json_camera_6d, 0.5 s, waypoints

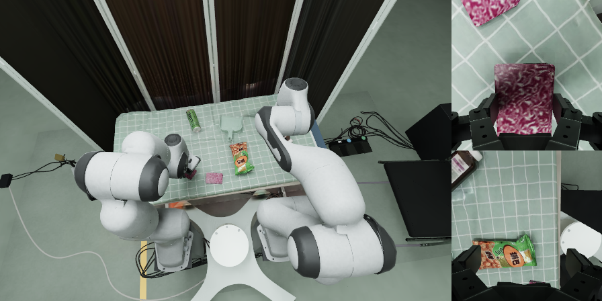R 219 -55 1004, 0 47 88, 6 88 -47, 85. L -205 109 1218, 3 47 88, -51 77 -39, 55. Camera 1188, -2 -46 -89
{"right": {"position": [0.219, -0.055, 1.004], "rotation": [0.998, -0.050, 0.027, 0.057, 0.882, -0.468], "gripper": 0.085}, "left": {"position": [-0.205, 0.109, 1.218], "rotation": [0.860, 0.440, -0.260, -0.510, 0.767, -0.389], "gripper": 0.055}}

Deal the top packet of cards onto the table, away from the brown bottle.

{"right": {"position": [0.219, -0.055, 1.004], "rotation": [0.998, -0.050, 0.027, 0.057, 0.882, -0.469], "gripper": 0.085}, "left": {"position": [-0.220, 0.131, 1.254], "rotation": [0.796, 0.526, -0.298, -0.604, 0.712, -0.358], "gripper": 0.015}}
